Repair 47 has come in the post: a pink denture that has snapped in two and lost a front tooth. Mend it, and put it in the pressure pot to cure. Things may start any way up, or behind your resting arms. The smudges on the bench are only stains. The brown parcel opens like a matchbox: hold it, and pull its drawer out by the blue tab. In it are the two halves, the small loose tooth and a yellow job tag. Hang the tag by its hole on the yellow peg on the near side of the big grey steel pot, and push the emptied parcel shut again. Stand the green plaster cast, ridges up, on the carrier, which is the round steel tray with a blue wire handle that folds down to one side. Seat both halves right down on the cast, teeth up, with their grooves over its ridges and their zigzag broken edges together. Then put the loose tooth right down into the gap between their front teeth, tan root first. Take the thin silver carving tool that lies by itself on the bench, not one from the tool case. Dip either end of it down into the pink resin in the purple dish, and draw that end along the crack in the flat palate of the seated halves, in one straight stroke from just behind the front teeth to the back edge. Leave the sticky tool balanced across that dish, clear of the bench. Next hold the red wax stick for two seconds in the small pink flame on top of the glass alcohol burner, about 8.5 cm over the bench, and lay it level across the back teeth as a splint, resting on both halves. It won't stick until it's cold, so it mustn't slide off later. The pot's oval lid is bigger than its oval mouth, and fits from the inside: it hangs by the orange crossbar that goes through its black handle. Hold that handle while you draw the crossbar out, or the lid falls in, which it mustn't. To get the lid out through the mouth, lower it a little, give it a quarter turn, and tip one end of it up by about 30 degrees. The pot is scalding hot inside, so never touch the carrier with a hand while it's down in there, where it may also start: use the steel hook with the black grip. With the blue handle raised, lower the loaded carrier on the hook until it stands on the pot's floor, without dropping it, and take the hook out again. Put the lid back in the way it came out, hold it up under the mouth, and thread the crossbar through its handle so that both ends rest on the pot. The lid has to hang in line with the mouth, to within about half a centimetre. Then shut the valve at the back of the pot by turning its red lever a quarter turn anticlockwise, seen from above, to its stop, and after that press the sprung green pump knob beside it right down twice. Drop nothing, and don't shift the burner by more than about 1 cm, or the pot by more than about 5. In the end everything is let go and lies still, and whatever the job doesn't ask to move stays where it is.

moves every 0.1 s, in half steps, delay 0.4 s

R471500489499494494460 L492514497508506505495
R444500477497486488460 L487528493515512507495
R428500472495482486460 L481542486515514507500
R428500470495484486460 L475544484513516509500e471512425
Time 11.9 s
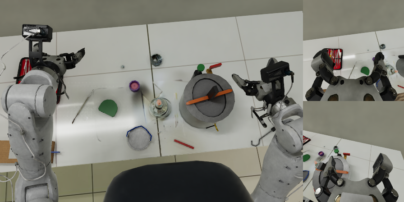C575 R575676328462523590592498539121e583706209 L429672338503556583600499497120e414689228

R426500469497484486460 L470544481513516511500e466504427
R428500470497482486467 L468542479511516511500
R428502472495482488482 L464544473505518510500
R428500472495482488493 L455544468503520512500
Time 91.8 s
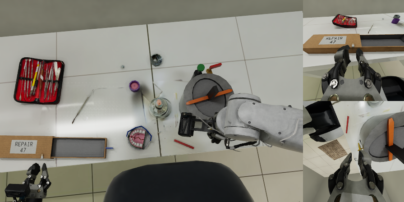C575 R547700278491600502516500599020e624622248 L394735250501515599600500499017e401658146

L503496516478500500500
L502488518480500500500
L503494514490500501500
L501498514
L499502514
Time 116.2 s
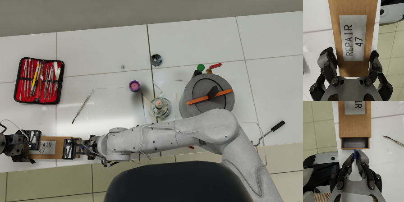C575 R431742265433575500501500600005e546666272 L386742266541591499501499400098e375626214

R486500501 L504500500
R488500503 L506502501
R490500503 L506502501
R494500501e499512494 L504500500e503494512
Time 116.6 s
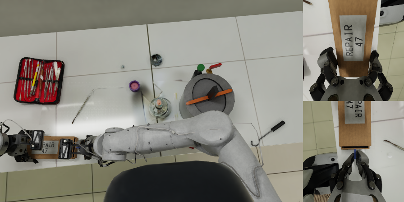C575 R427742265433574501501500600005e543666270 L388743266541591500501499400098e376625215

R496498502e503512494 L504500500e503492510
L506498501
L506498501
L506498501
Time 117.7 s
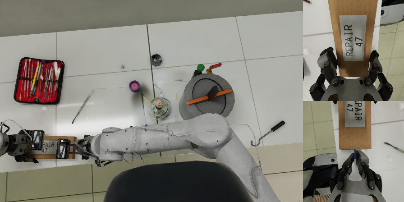C575 R425742266433574501501500600005e542668269 L388743266541591500501499400097e376625216

hold
hold
hold
R502472502 L500474500
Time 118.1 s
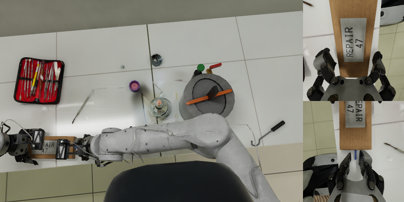C575 R425742265433574501500500600024e542668269 L389743266542591500501499400113e376624216

R504444502 L500446500
R530444503500504496500 L512446519500490504500
R558466505501506490500 L525460534499482508500
R566480504499506488500e551492519 L531468535497484506500e505476507
R566482504499506490500e551496515 L531476535497484506500e510468523
R568486502499508490500 L525482530495482510500
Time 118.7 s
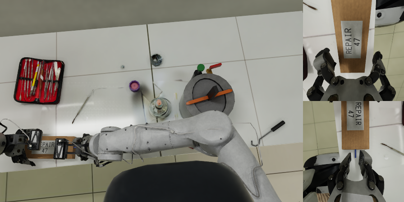C575 R427736265434575501501500600024e544666271 L389737266541591499503498400113e375623212

R572490502499508488500 L530484529495482510500
R572488502499506488500 L529486531497482508500
R574490503499506486500 L531486533497482508500e522462542
R574490503499506486500 L529486533495482510500e528458549
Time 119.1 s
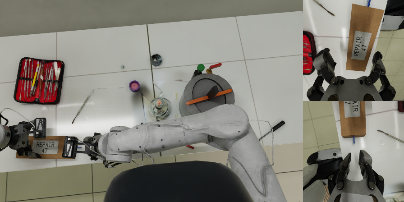C575 R440732266441580503506501600024e553663275 L394732272537593503518496402113e376619213

R574492503499506488500e550496502 L526488528493482511460
R576494503499508488500e552500501 L528492527495482510460
R572494502497508488500 L530494529495482508460
R572494500497506488500 L530498529495482508460
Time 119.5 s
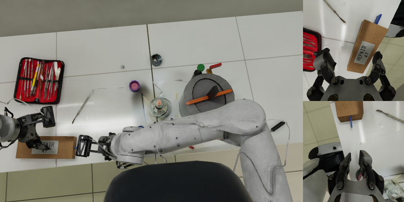C575 R454730266449586505511501599024e562660277 L400729279531595506533495406113e379614218

R574496505499508488500 L529500531495482510460
R574498503499508486500 L530500529493482509460
R576502501497506486500 L532504529493482509475
R576502503497506486500e549498490 L527506531495480510489
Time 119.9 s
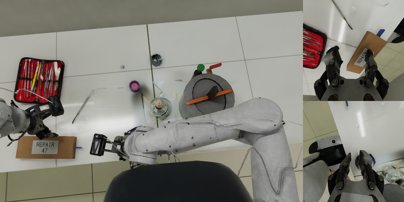C575 R469730266458590506516501599024e572658277 L405727285524597506548494412064e384609227

R576504503497508486500e549500486 L527508531495482508500
R572504500497508488500 L527510531495482508500
R574506501497508488500 L529514531495480510500
R576508501497508488500 L529514531495482510500
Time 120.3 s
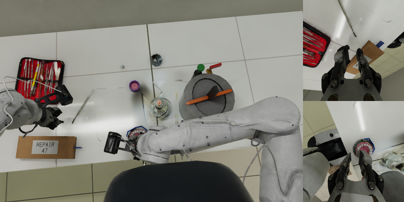C575 R484729267467594506521501598024e581655277 L411728292517598506561494421018e390607235

R576510501497508488500 L529514531495482508500
R576512501497508486500 L529516533495480508500e527524535
R576512501495508486500 L529516531495480510500
R574510501495506486500 L533516531495480508500
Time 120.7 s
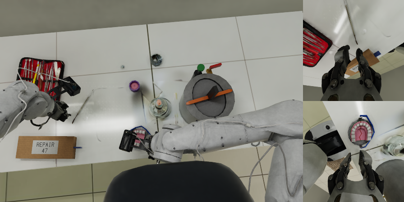C575 R499730267476597506526501597024e590654275 L416730298511599505573495432017e396608244

R576512501495506486500 L531516531495482508500
R570512500497506488500 L527516531495482508500
R546508500499506492500 L518510520497490506500
R536504501499504494500 L509504509
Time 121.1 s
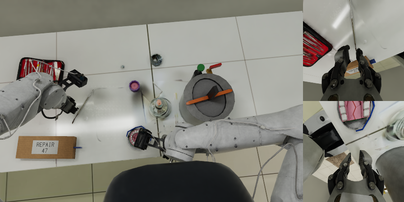C575 R514733267486599504531501595024e598651271 L422733304504600502583498444017e402612251

R536504501499504494500
R538506501499504494500
R530506499e510480495
R524504498498502496500e506478499
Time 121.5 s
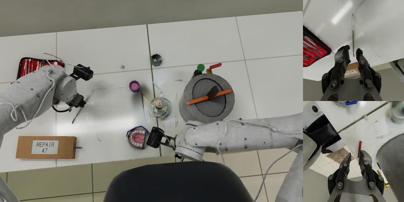C575 R525734267493600502535501594024e605649268 L426735309500600500588500453017e408616256

R520502500
R518502502500502496500
R518502502
R516502499500502496500
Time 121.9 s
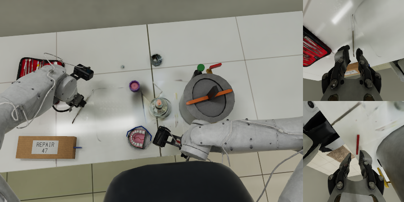C575 R532735267497600501537501593024e608647266 L426735309500600500588500453017e408616256

R516504499e502484500
R510502499e500486502
R506500501
hold
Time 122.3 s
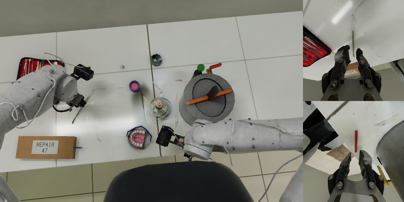C575 R535736268499600501538500593024e609646266 L426735309500600500588500453017e408616256

hold
hold
L498516498
L498530496
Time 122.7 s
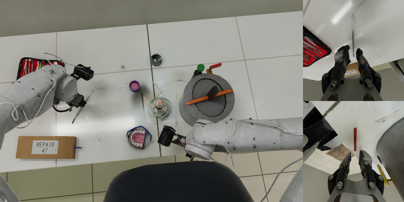C575 R536736268500600501538500592024e609644266 L426735309500600500588500453017e408616256

L497536494
L496530496
L496524498
L496514500
L496512500
L498514500
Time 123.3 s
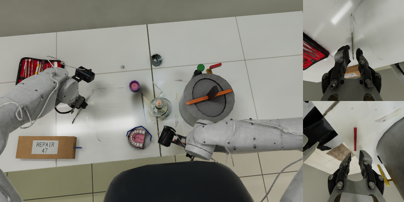C575 R537736268500600500538500592024e609644266 L426740308500600500588500453017e409619257

L498516500
L498516500
L498516500
L498512500
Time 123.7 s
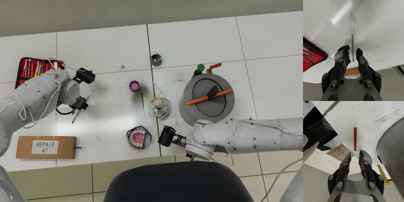C575 R537736268500600501538499592024e609644266 L426743308500600500588500453017e409621258

L498504500500500500495e492508497
L498502500500500500495
L500502498500500498492
L498502498500500498493
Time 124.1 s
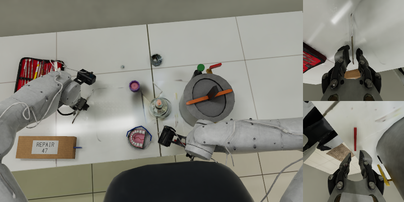C575 R537736268500600501538499592024e609644266 L426746308500600500588500453017e410623259

L498502498500500500495
L498502498500500500495
L500502498500500500495
L500500498500500500495
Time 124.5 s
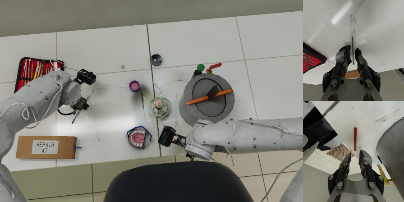C575 R537736268500600501538499592024e609644266 L426746308500600500588500453008e409624258

L500500498498500500505
hold
hold
hold
hold
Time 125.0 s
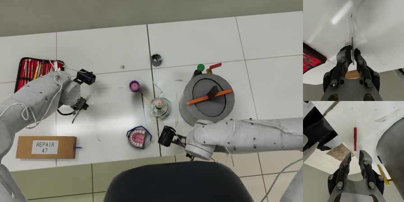C575 R537736268500600501538499592024e609644266 L426746308500600500588500453005e409624258

hold
L508472503504500498500
L518442506508500497500
L548428526521500490500
L577434541531498485500
L579446535529500485500e474482478
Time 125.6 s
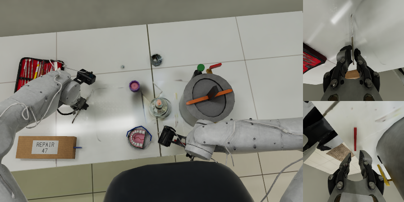C575 R537736268500600501538499592024e609644266 L426746308500600500588500453005e409623258

L568454526525500486500e476492480
L562458526523498486500
L562458526523500486500
L562458530523500488500
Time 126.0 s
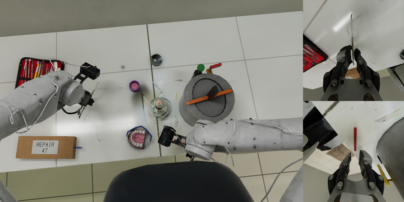C575 R537736268500600501538499592024e609644266 L437734313507599515589501454005e406616255

L558460525523500488500
L560460525525500486500e487510493
L560460525527498486500e485516493
L549470518521498488500
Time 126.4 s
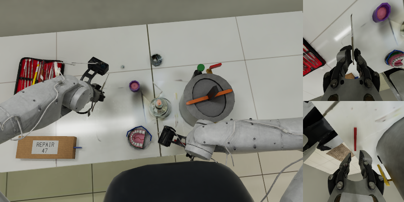C575 R537736268500600501538499592024e609644266 L449727318515594531589500455005e402615252

L551474517523500488500
L552470525529498485500
L555472519532500483500
L547478516534498483500
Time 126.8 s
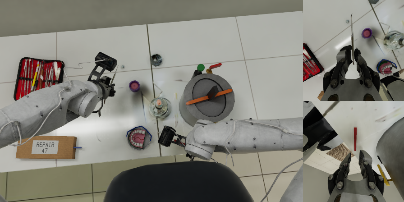C575 R537736268500600501538499592024e609644266 L459720324522586546590501456005e401616251

L539488512532498483500
L535492509532500483500
L524498506531498485500e488566495
L518504504531498485500e491572493
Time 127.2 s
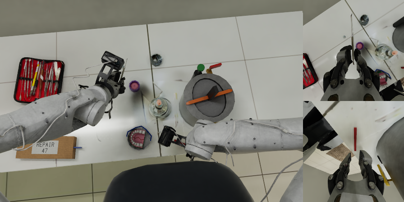C575 R537736268500600501538499592024e609644266 L471713329531570564590501457005e400621251

L514510501532496483500
L510512505532496483500
L512518503532498483500
L510518503531498485500
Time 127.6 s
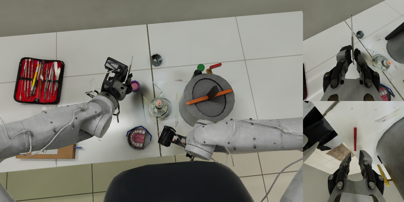C575 R537736268500600501538499592024e609644266 L478711332537548579590501457005e399631252

L506522501521498490500
L502522500510500495500
L502516502506500499500
L502512502506498499500
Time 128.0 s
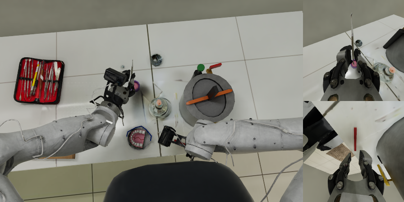C575 R537736268500600501538499592024e609644266 L480712333540523589591500459005e400645251

L502510502506500497500
L502512502506500497500
L500508502
hold
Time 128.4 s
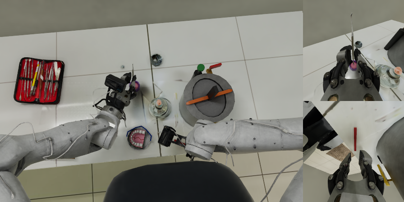C575 R537736268500600501538499592024e609644266 L481716333540515590591499459005e402653251

L500496502
L500494502
L500494502
L500496502
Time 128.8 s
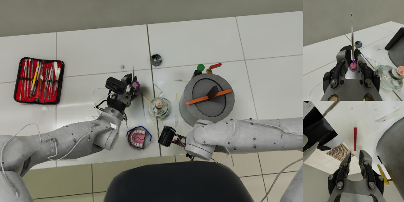C575 R537736268500600501538499592024e609644266 L481718333540512591591499460005e404656250

L500496502
L500496502
L500496502
L500496502
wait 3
L500504502
L500510502
L500512500
L500514496
L500514496
L502514496
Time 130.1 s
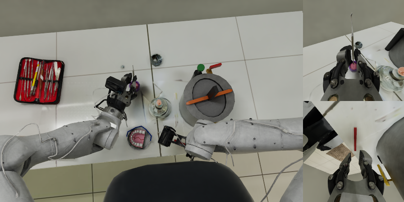C575 R537736268500600501538499592024e609644266 L481718333540511591591499460005e404656250

L502514498
L500514498
L500514496
L500514496
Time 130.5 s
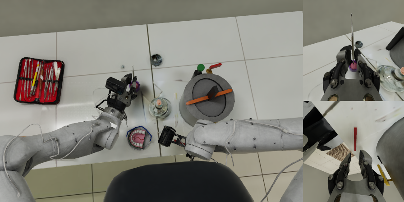C575 R537736268500600501538499592024e609644266 L481720333540510591591499460005e405657250

L502514496
L500512496
L500500500500500500500
hold
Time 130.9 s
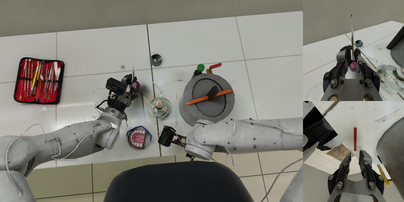C575 R537736268500600501538499592024e609644266 L481722333540510591591499460005e406658250

hold
hold
L501472492
L501440488
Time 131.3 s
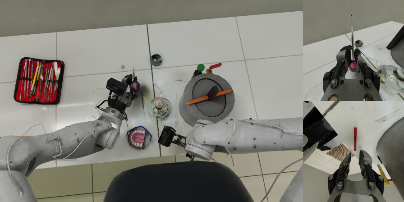C575 R537736268500600501538499592024e609644266 L481722334540510591591499459005e406658250

L503446462500504500500
L506472438500506500500
L507492422498508500500e466500471
L504496452e478504478
L500498454498502498500
L503494440500504500500
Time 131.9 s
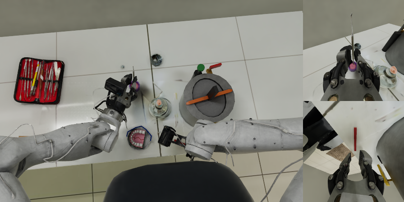C575 R537736268500600501538499592024e609644266 L482713329542510590591500458005e401654249

L507496422498506500500
L504500450
L504500450498506500500
L504498436500506500500
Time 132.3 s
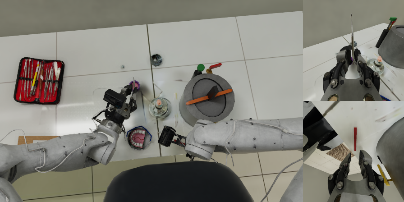C575 R537736268500600501538499592024e609644266 L483711318545509589589500455005e397653245

L505498422498506500500e477506468
L504502450e482508476
L500506452496506500500
L504502438498510502500
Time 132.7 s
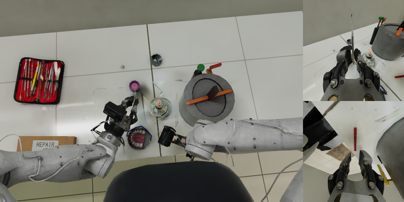C575 R537736268500600501538499592024e609644266 L484710306548509587587500452005e394653242

L505506424498510502500
L502504454498506500500e488506479
L502516460498508500500e488508479
L500520458498510500500
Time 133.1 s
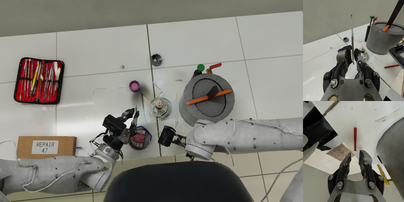C575 R537736268500600501538499592024e609644266 L485709295552510585585500447005e390654238

L498524456498510502500
L497520464498508502500
L498516474498506500500
L495520486
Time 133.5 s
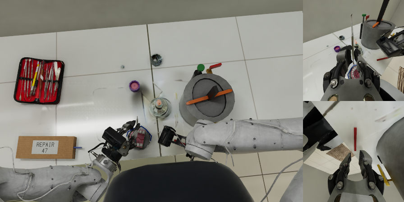C575 R537736268500600501538499592024e609644266 L487710285558510581581500442005e388654235

L495522493
L494522495e497514486
L498518496e497514486
L494518499
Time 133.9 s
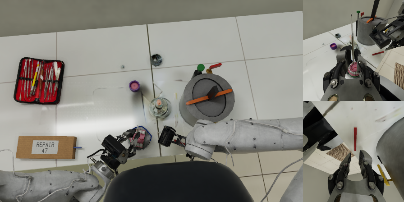C575 R537736268500600501538499592024e609644266 L487713279562510578578499438005e387654233

L496518498
L498514498
L500510498
L500504498
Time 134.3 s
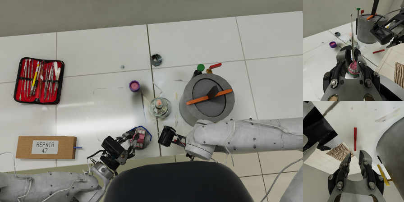C575 R537736268500600501538499592024e609644266 L486717278562511577578499437005e387657232

hold
hold
hold
L498506500
